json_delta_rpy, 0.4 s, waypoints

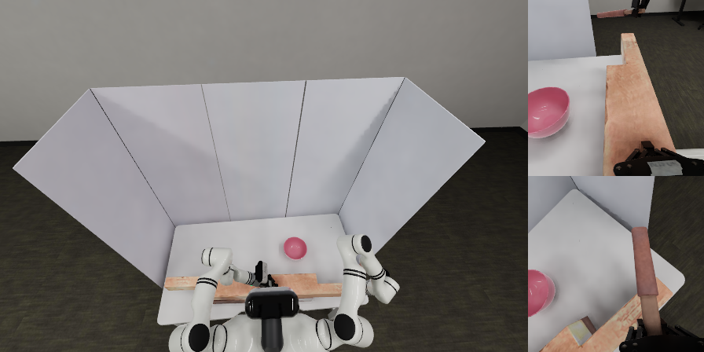R 203 -434 236, 25 0 -97, -65 -74 -17, 24. L 253 -53 157, -2 -71 -70, -100 2 0, 0. Camera -77 34 1421, 66 -4 -75, -5 -100 1

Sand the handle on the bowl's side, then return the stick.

{"right": {"position": {"x": 20.3, "y": 9.4, "z": -4.5}, "rotation": {"roll": 6.4, "pitch": -9.9, "yaw": -15.6}, "grip": 0.00}, "left": {"position": {"x": 0.0, "y": 2.1, "z": -1.9}, "rotation": {"roll": 0.5, "pitch": 0.0, "yaw": 0.0}}}
